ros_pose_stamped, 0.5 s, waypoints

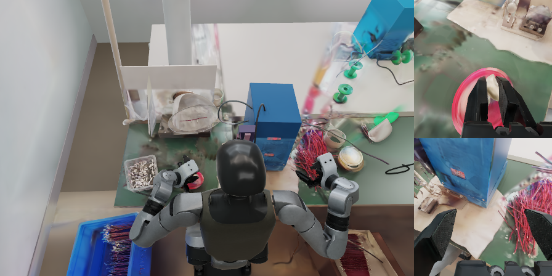R 168 -274 182, 75 34 -58, 39 -92 -3, 82. L 199 114 64, 37 -64 -67, -89 -44 -7, 11. Camera -249 104 1060, 53 -3 -85, -3 -100 2
right_pose: {position: {x: 0.1677, y: -0.2745, z: 0.1824}, orientation: {x: -0.871, y: -0.171, z: -0.448, w: 0.104}}
right_gripper: {position: 0.0822}
left_pose: {position: {x: 0.1989, y: 0.1142, z: 0.0644}, orientation: {x: 0.769, y: -0.495, z: 0.360, w: 0.183}}
left_gripper: {position: 0.0109}

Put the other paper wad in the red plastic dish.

right_pose: {position: {x: 0.1677, y: -0.2745, z: 0.1825}, orientation: {x: -0.871, y: -0.171, z: -0.448, w: 0.104}}
left_pose: {position: {x: 0.2003, y: 0.1205, z: 0.0650}, orientation: {x: 0.770, y: -0.496, z: 0.363, w: 0.170}}
left_gripper: {position: 0.0062}
